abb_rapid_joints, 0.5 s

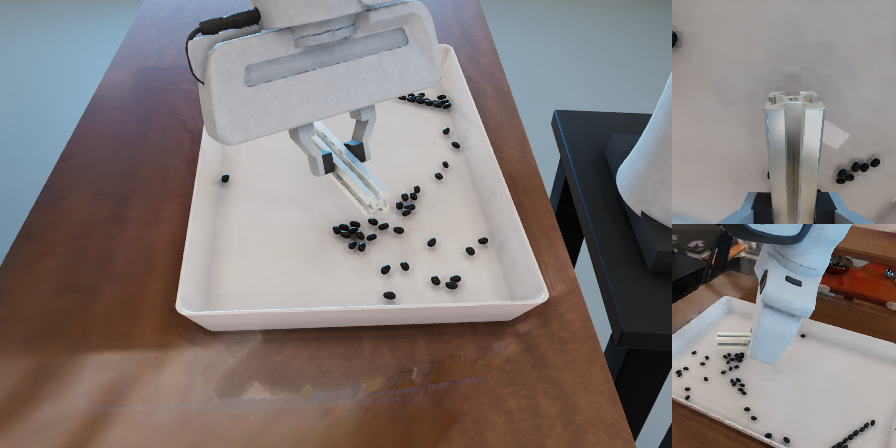R joints 3 10 -1 -158 41 149 66, 318 34 58, -22 33 -92, -84 -55 1, 20. Camera 291 523 398, 5 -76 -65, -100 -7 1
MoveAbsJ [3.4,9.6,-1.0,-158.1,40.7,148.6,65.9], vmax, fine, tool0;
g_MoveTo 19.9;

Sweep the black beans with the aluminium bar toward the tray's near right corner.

MoveAbsJ [6.5,20.0,7.8,-152.0,59.7,157.6,67.5], vmax, fine, tool0;
g_MoveTo 0.0;
